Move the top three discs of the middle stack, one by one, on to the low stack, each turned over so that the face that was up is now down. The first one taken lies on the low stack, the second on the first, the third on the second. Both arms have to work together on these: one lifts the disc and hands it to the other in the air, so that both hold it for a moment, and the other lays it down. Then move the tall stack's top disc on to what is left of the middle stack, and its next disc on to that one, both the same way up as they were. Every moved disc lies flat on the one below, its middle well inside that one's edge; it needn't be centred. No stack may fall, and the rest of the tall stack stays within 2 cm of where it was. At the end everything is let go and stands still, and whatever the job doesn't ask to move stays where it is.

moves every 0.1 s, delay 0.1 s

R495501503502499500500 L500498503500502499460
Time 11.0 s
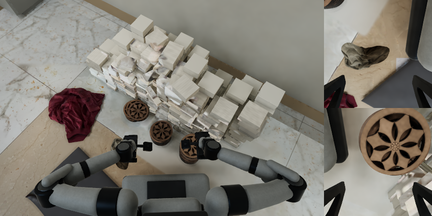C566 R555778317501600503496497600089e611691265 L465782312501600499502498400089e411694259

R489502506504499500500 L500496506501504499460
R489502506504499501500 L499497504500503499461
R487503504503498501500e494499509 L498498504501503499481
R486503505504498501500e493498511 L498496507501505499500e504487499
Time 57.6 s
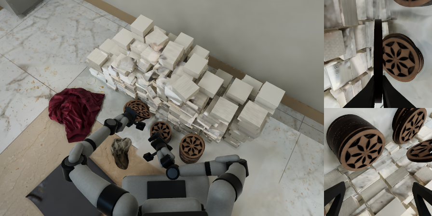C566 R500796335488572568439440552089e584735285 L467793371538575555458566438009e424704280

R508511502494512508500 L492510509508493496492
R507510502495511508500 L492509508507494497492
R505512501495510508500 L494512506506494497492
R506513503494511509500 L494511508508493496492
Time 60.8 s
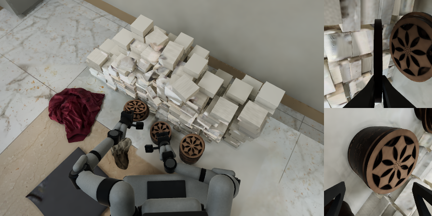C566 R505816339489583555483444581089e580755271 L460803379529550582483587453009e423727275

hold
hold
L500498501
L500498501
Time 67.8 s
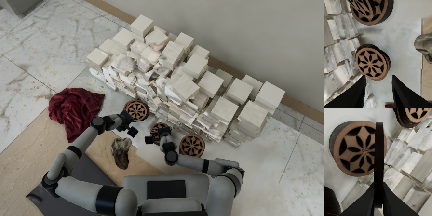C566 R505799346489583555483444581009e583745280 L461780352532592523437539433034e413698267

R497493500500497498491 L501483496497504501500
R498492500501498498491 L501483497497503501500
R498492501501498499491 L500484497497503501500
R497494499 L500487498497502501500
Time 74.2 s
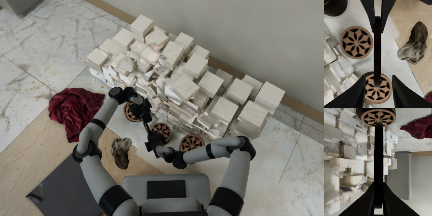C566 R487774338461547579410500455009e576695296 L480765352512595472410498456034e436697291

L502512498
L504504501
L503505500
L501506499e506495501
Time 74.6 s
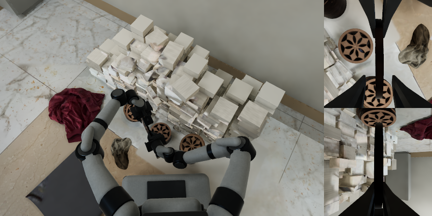C566 R487775338461547579411500455009e576696296 L481769350512595471410498456034e438695292

L501504500e507493501
L502499502501500499466
L505495503501500498466
L503498501501500498480
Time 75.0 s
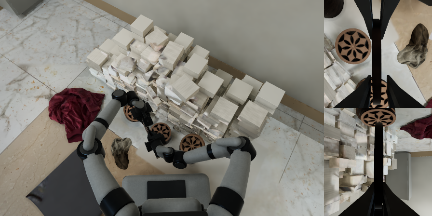C566 R487774338461547579410500456009e577696296 L480771350511595471410497456015e439694292

L501500501501500499492
L502500501500500499492
L501500501500500499492
hold
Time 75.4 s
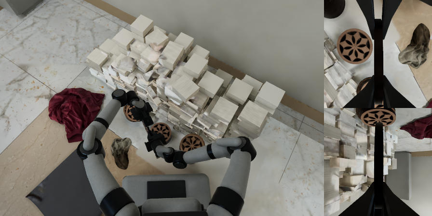C566 R487774338461547579410500456009e577696296 L481771350512595471410498456009e440694292

hold
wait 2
R500501499500500500540
R501500498500499500540
R503498493500500500540
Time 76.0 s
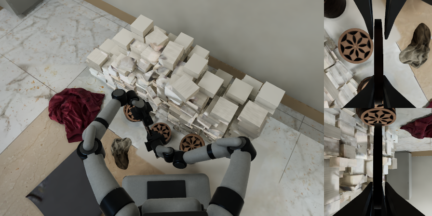C566 R487774338461547579410500456026e577696295 L481770350512595472410499456009e440694292

R504495490500500500540
R508494487499500500540 L499502500501500500492e505493500
R510492490500501500526 L498503500501499500492e504492499
R511492490500502500510 L498501502502498500492
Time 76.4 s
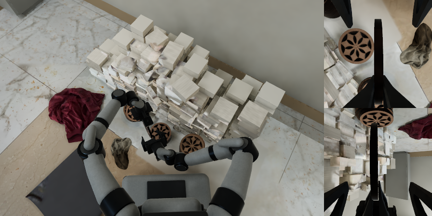C566 R488772334460548578411499455084e578695294 L481772350513595472410499456009e440693292

R510493489 L500498504503498498492
R507495493e510499494 L498501502
R510497496499502502500e513501493 L496504502502498500492
R513498495497504503500 L496506503504496499492
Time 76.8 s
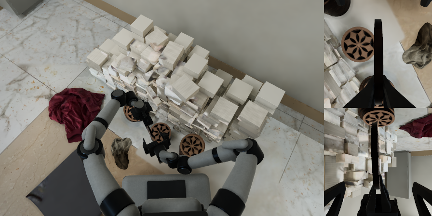C566 R491770331461548579410499456089e582692292 L481771351516595474411503454009e440692291

R515497494496505503500 L494507503505496499492
R515497493496504503500 L492506504505496499492
R516498493496504503500 L493505505505496498492
R512498495498503502500 L495505503504497499492
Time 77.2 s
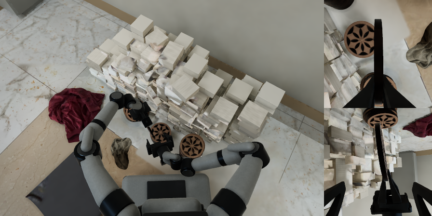C566 R496769329464550579408494462089e586692289 L480773353520596481414508449009e437692290

R511498495498503503500e513502490 L494505502503497499492
R513497493497504503500e515502488 L495506502503497499492
R516498493496505504500 L494507504504496499492
R514497494496504503500 L494508503504496499492
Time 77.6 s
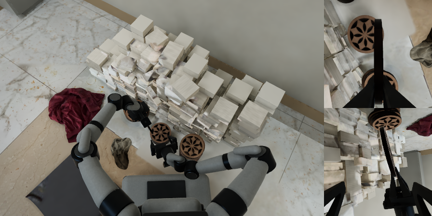C566 R501768327466551579406490467089e591692286 L479774355523596487417513446009e435692288

R514497494496504504500 L494507503504496498492
R515498493496504504500 L494507503504496499492
R516498493497504503500 L493508502504496499492
R515497493497504503500 L494509501504497498492
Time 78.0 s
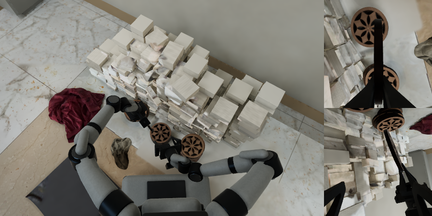C566 R507767325468554578405484472089e595690281 L478775357526596495420519443009e433691287

R514496493496504504500 L494508502504496498492
R515496494496505504500 L494509502504496499492
R516497494497505503500e513497482 L495508502504497499492
R515497493497504503500e512497482 L495508502504497498492
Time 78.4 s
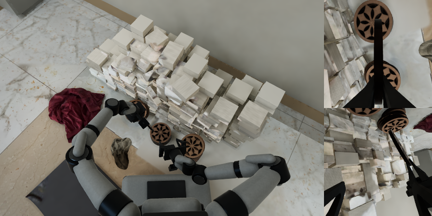C566 R512766323471556577404479479089e599688276 L476777358529596502424525440009e431691285

R514498493496504504500 L494508502504496498492
R514497494496504504500 L493509501504496499492
R514497493496504503500 L494509501504496499492
R515497493497504503500 L495508502504496498492
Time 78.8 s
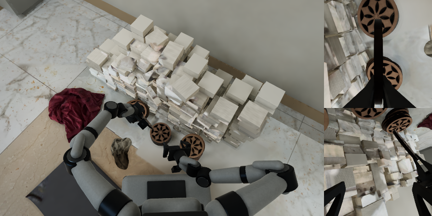C566 R518765321472559576404474485089e603686270 L475779360532594510428531438009e430692284

R514496493497504503500 L494508502503497498492
R515497493496505504500 L494509502503497499492
R514496494496504504500 L494509502504496499492
R515497493497504503500 L495508502504496498492
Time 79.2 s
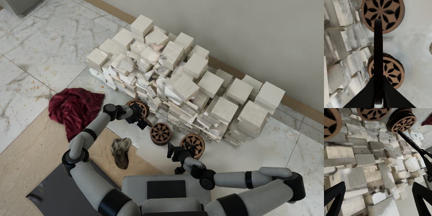C566 R523763319474561575405470492089e606683263 L474781361534593516432536436009e428693283

R515497493497504503500 L494508501504497498492
R514497493496505504500 L494508502504497498492
R514496494497505503500 L494509501504496499492
R514497493497504503500 L495509501504496499492
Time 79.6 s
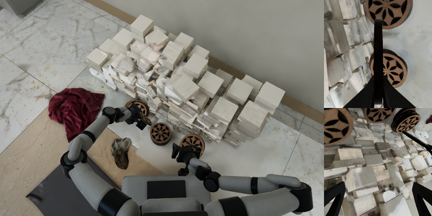C566 R529762317476563574406466499089e608680255 L472783363536590524437542435009e427694281

R514497492496504504500 L496508501504497498492
R514496493496504504500 L495508502504497498492
R514496493497504503500 L494509501504496498492
R514496494497505503500 L495509501504496498492
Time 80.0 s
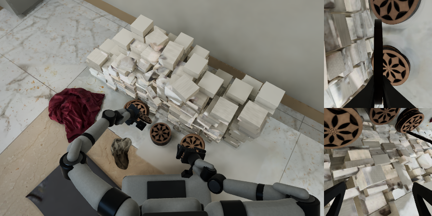C566 R535761315478566572407463506089e609677247 L471785365537588531441548435009e426695280

R513497493497505504500 L495508501504497499492
R513496494497504504500 L495508501504497499492
R514497493497504504500 L495507501504497498492
R514495494497505504500 L495509501503497498492
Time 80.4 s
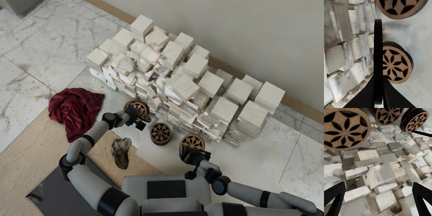C566 R540761313479569570409459513089e609675238 L470786366538584538446553435009e425696280

R513495494497505504500 L494509501504496499492
R513494494497504504500 L495508502504496498492
R513494495498504503500 L495507501504497498492
R514493497498505503500 L495508501504497498492
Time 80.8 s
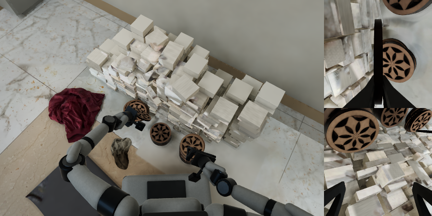C566 R546760310480572567412457520089e608673228 L468788368538581545451559435009e424698279

R513493497498504504500 L494508502504496499492
R513493497498504504500 L495508502504497499492
R514494496498505503500 L496507502504497498492
R514494496498505503500 L496507501504497498492
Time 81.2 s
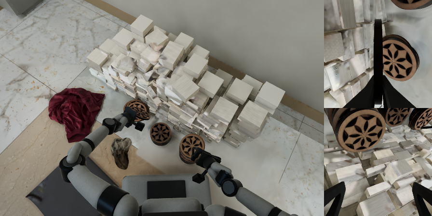C566 R552759308481574564415455527089e606672219 L467790369538577551456563436009e424701279

R512493496498504504500 L495507502504496498492
R513493497499504504500 L494506503505496498492
R514494496499505504500 L495507503505497498492
R514494496498505504500 L495507503505497499492
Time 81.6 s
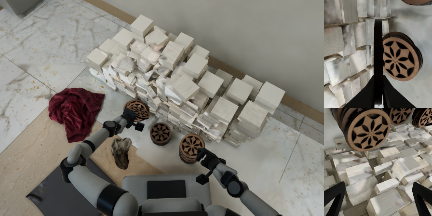C566 R556757306481576562419452534089e603671212 L466792370538573557462568438009e423703279

R515494497498505503500 L495506504504496499492
R516495497498505503500e492506481 L494506504504496498492
R516496496498505503500e493508480 L495505504505496498492
R515495496498504503500 L496506503504497498492
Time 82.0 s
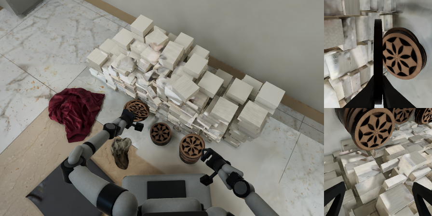C566 R562756304481578560423450540089e600672205 L463794372536568563466573440009e423706278

R514496496498504503500 L498506502504497498492
R512497498499504501500 L498504502503498499492
R510497498499504501500 L498505502503498499492
R509497497498503502500 L497504503504498499492
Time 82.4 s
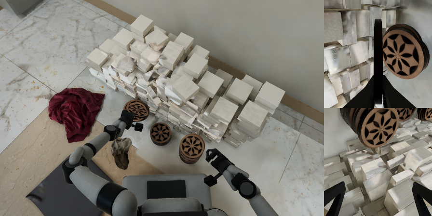C566 R566755302482579559426449545089e598673201 L462796373535565568471576442009e423708278

R511496498498503502500 L496505503504497499492
R511497498499503501500e497508490 L496505502503497499492
R509498498499503501500e497509490 L497504502503498499492
R508498498499503502500 L498503502503498499492e497511496
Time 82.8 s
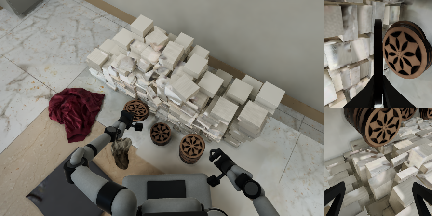C566 R569754301482580557429449548089e597674198 L461797374534561571474579444009e423711278

R507498498499503502500 L498504502503498499492e496512496
R508498499 L499506498502499499492
R507498499499502501500 L497508497
R507498499 L496504501502498500492
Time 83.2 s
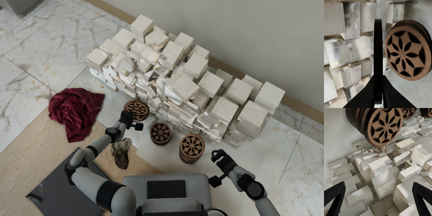C566 R571754300481581556431449551089e596675196 L461798375534558574477581446009e423714278

R507498499499502501500 L496501503503498500492
R506499499e499507494 L497502501503499500492
R506499500499502501500e499508494 L499504500503499499492e497511495
R504499500 L498504502503498499492e497514494
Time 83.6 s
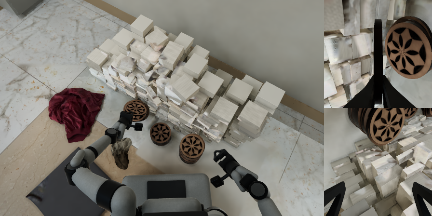C566 R573753300482581555433449553089e595676195 L460798376532556577479583449009e423716277

R503499499500502501500 L498507499502498499492
R504499498 L497510498502497499492
R504499498499502501500 L497506501503497499492
R502499499 L497502502503498500492
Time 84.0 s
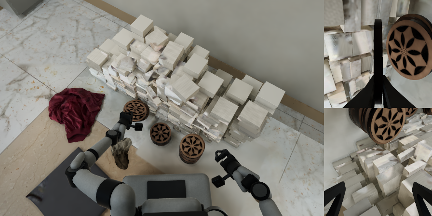C566 R574753299481582555434448554089e595677194 L459800376530552580483585451009e422720276

R503499501 L500501501e497509495
R502500501 Le497508495
R502500501 L502505496
L499507494
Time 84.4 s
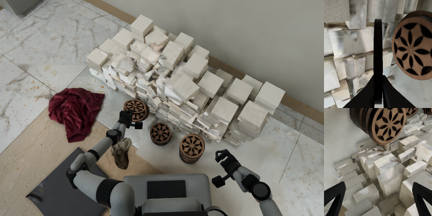C566 R575753299481582554434449555089e595677193 L458799378529549582484587453009e422723275

L499504496
hold
hold
hold
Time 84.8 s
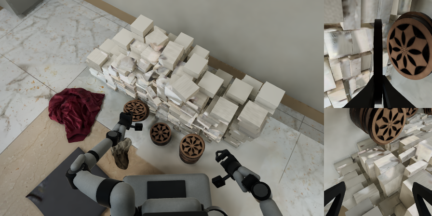C566 R575753299481582554435449555089e595677193 L458801377529551581484586452009e422723275

hold
L501505503
L502510506
L502511504
L505513501
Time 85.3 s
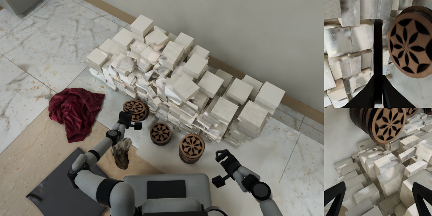C566 R575753299481582554435448555089e595677193 L457802379528550582483586453009e423725275

L504514503e505519498
L503515504e506522497
L504517499
L506516496
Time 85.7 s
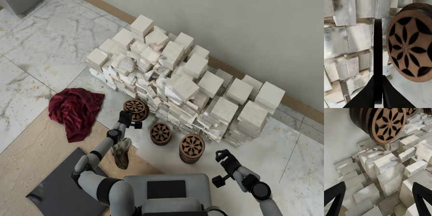C566 R575753299481582554435448555089e595677193 L457806381528550582483587453009e425730275

L502510499
L501506499500501499528
L501505498499501500528
L500508495496500501523e498506495
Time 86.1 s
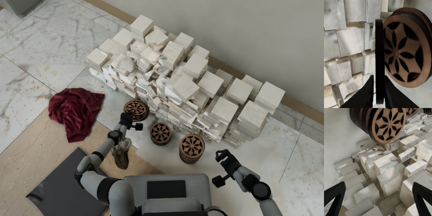C566 R575753299481582554435448555089e595677193 L458810380529551581483586452022e426733275

L500511494493500502505e497505495
L501515491493500502500
L497516490494500502500
L497516490494500502500
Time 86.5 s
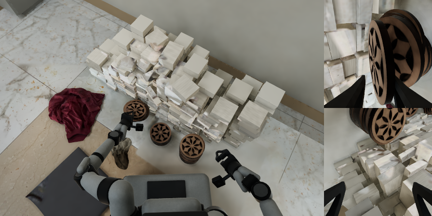C566 R575753299481582554435448555089e595677193 L458813379528557577481582446036e426734275

L497516488494501502500
L496517487494500502500
L496515488494500502500
L496512486495500501500
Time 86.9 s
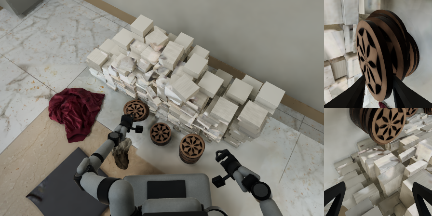C566 R575753299481582554435448555089e595677193 L457818375526563573478578441036e425734274

L494508485496500501500
L494506485
L498499487
L501494488499501500500
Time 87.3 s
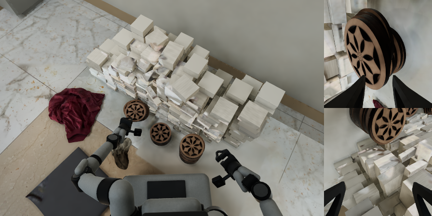C566 R575753299481582554435448555089e595677193 L455820371525566571476575438036e423732272

L502490489
L500490491
L502487494499501500500
L505488494
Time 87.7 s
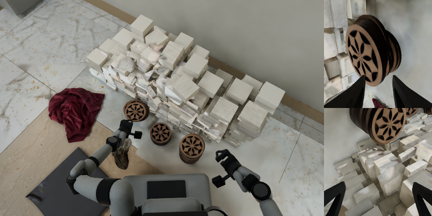C566 R575753299481582554435448555089e595677193 L456817366526567570475574438036e420729270

L506488493499502500500
L506488493499503500500
L505488493
L506488494498502500500
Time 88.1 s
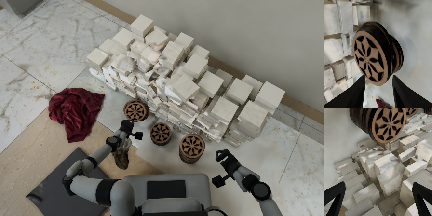C566 R575753299481582554435448555089e595677193 L459812364528567568473574438036e418725269

L507489493
L506488493499502500500
L504493495
L505495494499502500540
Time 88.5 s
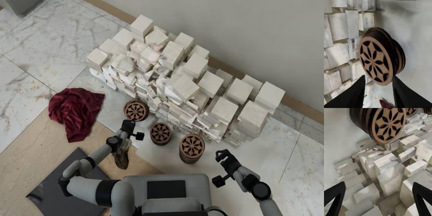C566 R575753299482582554435448555089e595677193 L462807362530568567471573439036e416721268

L507494492498503501540
L510492491498503501540
L509490493499503501521
L509491492499503500509
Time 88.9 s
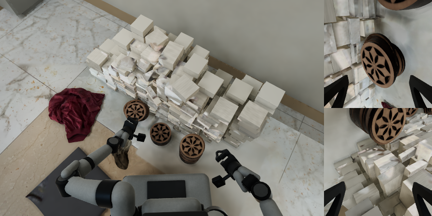C566 R575753299482582554435448555089e595677193 L465804359532569565468572439084e415718267

L509493491499503500500
L510493491499503501500
L510492491499503501500
L507494495
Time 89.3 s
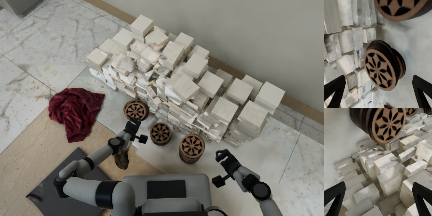C566 R575753299482582554435449555089e595677193 L469801356534570563465571439089e414716267

L506496495499503501500
L509498492499504501500
L513496490499505501500
L514496490499505501500
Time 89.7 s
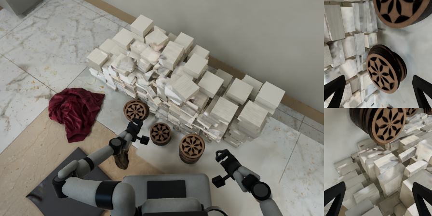C566 R575753299482582554435449555089e595677193 L472799354536571561462571440089e414714266

L513496491499504501500
L512496491499504501500
L512496490499504501500
L510496492499504501500
